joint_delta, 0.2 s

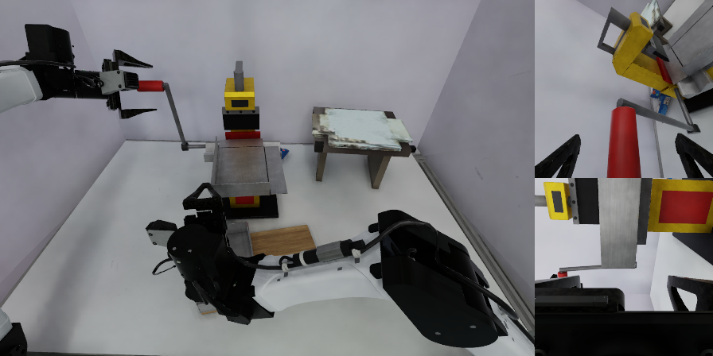R joints 76 138 98 34 68 -86, 291 124 180, 99 14 -5, -5 -3 -100, 95. L joints 5 113 106 -21 61 89, 524 289 328, 50 -83 -25, -50 -3 -87, 95. Camera -85 3 589, 75 0 -66, 1 -100 1

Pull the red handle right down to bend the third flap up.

R499495497503498500499 L500500500500500500496
